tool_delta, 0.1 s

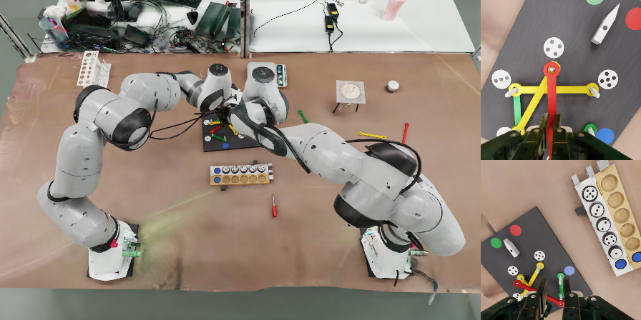R 14 1093 705, -13 99 11, -41 4 -91, 23. L -81 1227 809, 0 100 0, 59 0 -81, 9. Camera 1286, 0 89 45, 100 0 0

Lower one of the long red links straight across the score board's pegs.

R500500500500500500499 L503499509500500500491
